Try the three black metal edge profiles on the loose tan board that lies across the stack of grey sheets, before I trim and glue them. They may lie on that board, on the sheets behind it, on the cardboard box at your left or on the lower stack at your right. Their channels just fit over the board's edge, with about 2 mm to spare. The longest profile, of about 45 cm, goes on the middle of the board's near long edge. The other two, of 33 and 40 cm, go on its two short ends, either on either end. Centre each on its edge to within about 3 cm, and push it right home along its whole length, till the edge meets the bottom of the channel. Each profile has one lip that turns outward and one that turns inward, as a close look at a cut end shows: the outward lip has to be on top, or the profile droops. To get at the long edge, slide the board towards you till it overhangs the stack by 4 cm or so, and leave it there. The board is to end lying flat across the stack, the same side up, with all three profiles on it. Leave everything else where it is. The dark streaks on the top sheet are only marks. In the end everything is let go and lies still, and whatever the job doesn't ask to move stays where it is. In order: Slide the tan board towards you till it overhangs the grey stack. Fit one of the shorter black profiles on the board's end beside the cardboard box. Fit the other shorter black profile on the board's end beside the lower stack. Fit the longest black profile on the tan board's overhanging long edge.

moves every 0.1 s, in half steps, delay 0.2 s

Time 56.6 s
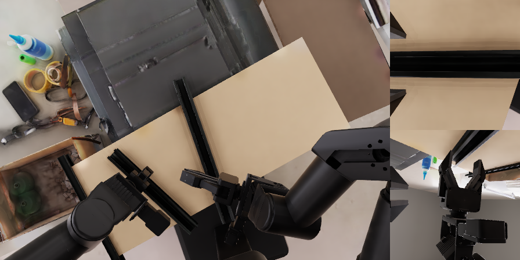C592 R489685222405513529485401493014e574615245 L455716212500600500431500427067e411600170

L499526497
L498518499
L498512499
L497506501
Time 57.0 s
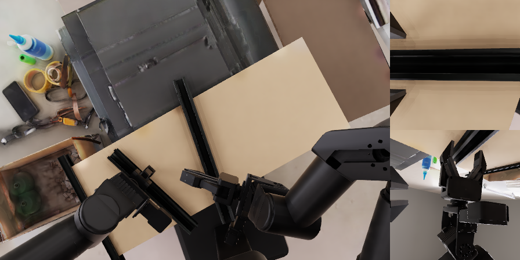C592 R489685222405513529485401493014e574615245 L455721212500600500431500427067e411603173

hold
L499502502502498501460
L499500502502498501460
L501500498500500500460
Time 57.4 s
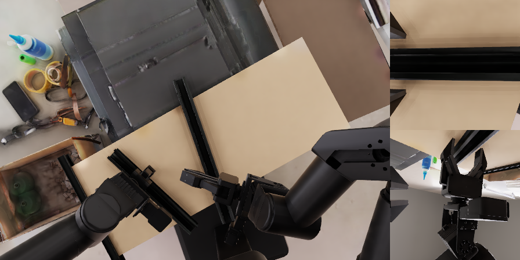C592 R489685222405513529485401493014e574615245 L455722212500600500432500427062e411603174

L501500498500500500462
L500500500500500500464
L500500500500500500464
L500500500500500500464
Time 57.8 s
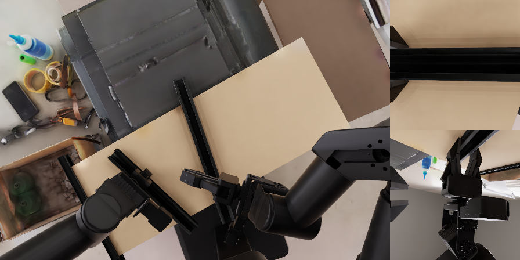C592 R489685222405513529485401493014e574615245 L455723212500600500432500427037e411603174

L500496500
L500490500
L500468500
L500448500
L500438504
L501440507
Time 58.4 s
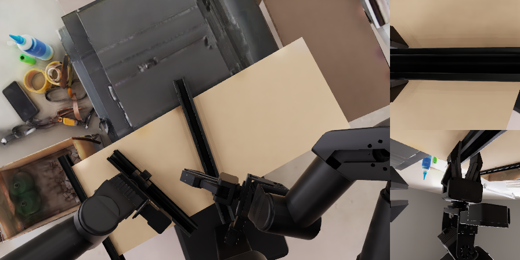C592 R489685222405513529485401493014e574615245 L455719211500600499432499427037e411601172

L501464507
L502486505
L502496501
hold
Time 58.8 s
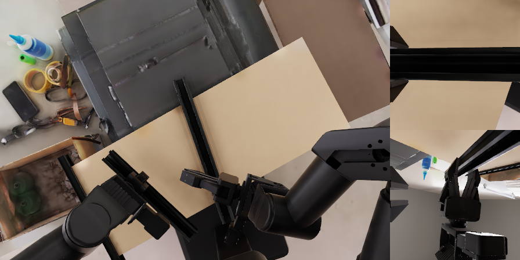C592 R489685222405513529485401493014e574615245 L455711212500600500432500427037e410597167

hold
L511488523509506496490e498500495
L534462575529522483490e495500488
L557422627552540472490e491498478
L565386642563550469490e488496471
L559370619559552472490e487498469
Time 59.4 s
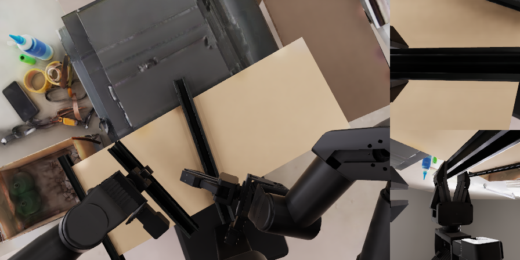C592 R489685222405513529485401493014e574615245 L460705221509599513424515437037e410597165

L541382583548544480490e488498471
L521420547530528488490e492498480
L505464521513512496490e496500489
L498490508
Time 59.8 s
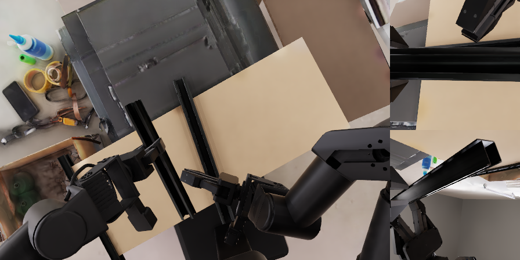C592 R489685222405513529485401493014e574615245 L471683241535585539414546476037e408597160

L498498504
hold
hold
R500496504e503496499
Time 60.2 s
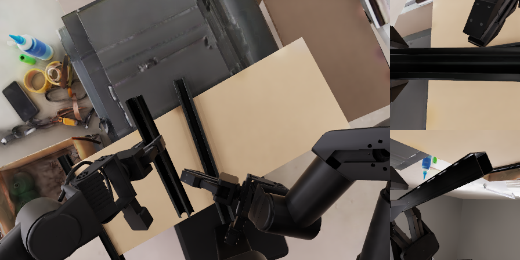C592 R489685222405513529485401493014e575615245 L472681243537583541414548481037e407597159

R497490519499502502500e518486496
R496480538496504504500e538474492
R497468555492506507500e556462486
R500454563492504507500e573454479
R502442564494500508500e584452471
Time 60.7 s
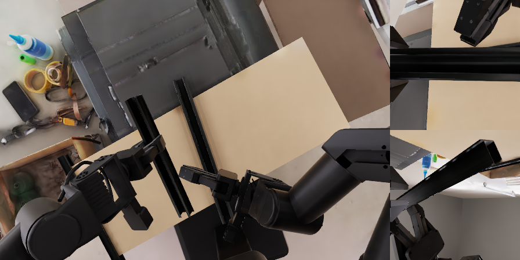C592 R488682226405512529487401497014e579611244 L472681243537583541414548481037e407597159

R504432558495496509500e593454462
R510428547499492506500e594460456
R516428535501486503500e595468449
R520432522504484502500e591478448
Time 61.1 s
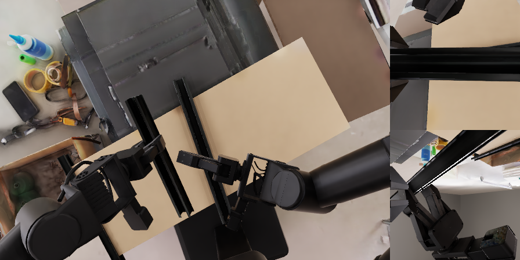C592 R488671236404509525491400503014e595603238 L472681243537583541414548481037e407597159

R525440513507484499500e583490450
R529454501506482496500e573498454
R528466498507484495500e560502461
R522478500509490496500e544504471
